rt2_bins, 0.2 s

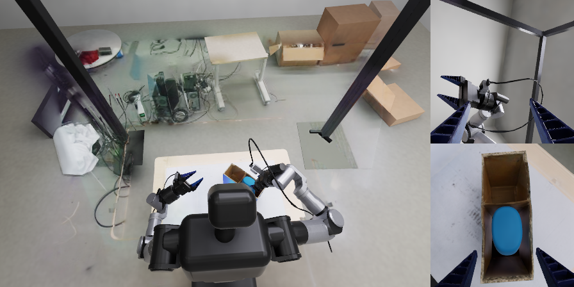R 350 -223 254, 34 38 -86, 74 -67 0, 73. L 380 101 317, 44 -84 33, 19 45 87, 74. Camera -143 38 1479, 53 -3 -85, -7 -100 0

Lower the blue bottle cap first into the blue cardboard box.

0 128 128 132 128 128 128 73 128 128 128 128 128 128 69
